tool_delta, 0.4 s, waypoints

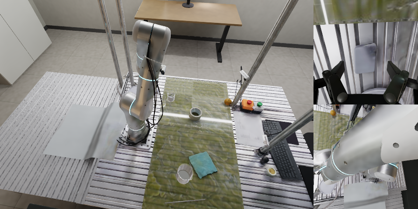R -18 1110 1036, 0 100 1, -20 1 -98, 80. Camera 1150, 0 79 61, 100 0 0

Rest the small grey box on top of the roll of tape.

R501503528500500498460
